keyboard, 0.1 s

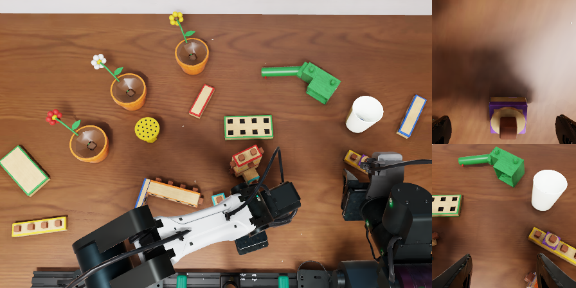R 276 682 182, -2 60 80, 100 2 2, 46. L 66 863 108, 3 100 2, 29 1 -96, 75. Camera 901, 0 94 34, 100 0 0

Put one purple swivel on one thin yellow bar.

-
